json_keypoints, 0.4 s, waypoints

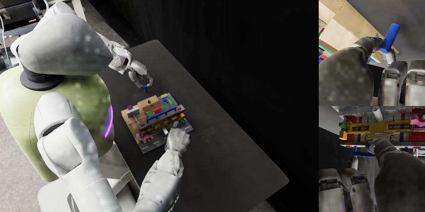R 387 -186 152, 43 53 -73, -75 -24 -61, 27, tips -42 -75 199, -38 -108 198, -20 -74 103, 1 -77 96, 20 -84 87. L 436 186 62, -2 -50 -87, 100 -3 0, 13, tips -42 82 195, -40 104 196, -20 74 102, 0 76 96, 18 82 86. Camera 68 -598 1023, 30 52 -80, 86 -50 0
{"right": {"points": [335.5, -249.4, 240.0, 404.1, -180.0, 166.4, 368.9, -191.1, 137.9], "thumb": [-41.5, -74.9, 199.3], "index": [-37.9, -108.0, 197.8], "middle": [-19.7, -74.3, 102.9], "ring": [0.9, -77.1, 96.3], "little": [20.2, -84.0, 86.6]}, "left": {"points": [437.8, 246.3, 166.1, 452.3, 185.8, 62.2, 419.1, 186.7, 62.3], "thumb": [-41.5, 81.9, 195.3], "index": [-40.3, 103.8, 195.9], "middle": [-19.6, 73.8, 101.7], "ring": [0.2, 75.8, 96.3], "little": [17.6, 81.9, 86.2]}}

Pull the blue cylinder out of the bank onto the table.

{"right": {"points": [335.5, -249.2, 240.1, 405.1, -179.8, 167.1, 368.4, -191.4, 137.3], "thumb": [-41.4, -75.5, 199.1], "index": [-37.5, -107.0, 197.4]}, "left": {"points": [437.0, 246.2, 160.5, 444.9, 185.7, 56.6, 425.0, 186.3, 56.7]}}
